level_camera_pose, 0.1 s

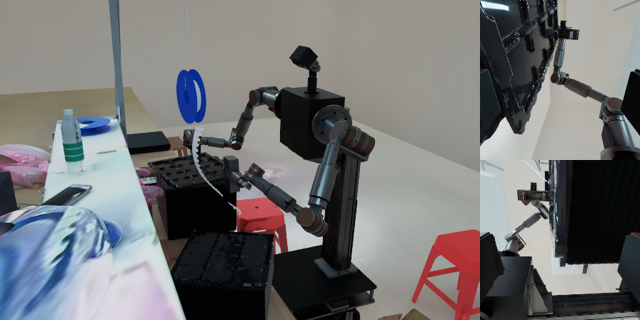R -223 756 2227, 34 10 -94, -8 99 8, 72. L -68 697 1796, -31 13 94, -4 -99 12, 72. Camera 1774, 0 34 94, 100 0 0
R444689807534510406492599508072 L483674699469513594496401512072

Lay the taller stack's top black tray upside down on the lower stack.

R445689807533508406493600506072
